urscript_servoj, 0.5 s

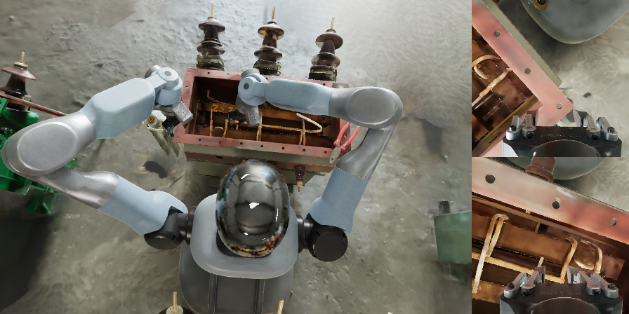R joints -115 -76 85 98 5 32 -42, 426 54 653, 4 19 -98, -29 94 18, 32. L joints 78 52 -49 -116 -37 -8 65, 350 261 717, -4 5 -100, -72 69 6, 53. Camera -42 33 1701, 30 1 -95, 7 -100 2
servoj([-2.0108, -1.3227, 1.4829, 1.7118, 0.0788, 0.5531, -0.7299]) # right
rq_move(176) # right
servoj([1.3635, 0.9050, -0.8485, -2.0237, -0.6462, -0.1318, 1.1316]) # left
rq_move(124) # left

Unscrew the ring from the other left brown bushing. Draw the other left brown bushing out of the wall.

servoj([-2.0549, -1.3171, 1.5103, 1.6624, 0.1874, 0.5803, -0.8432]) # right
rq_move(177) # right
servoj([1.3604, 0.9407, -0.9063, -2.0969, -0.6432, -0.1219, 1.1052]) # left
rq_move(122) # left
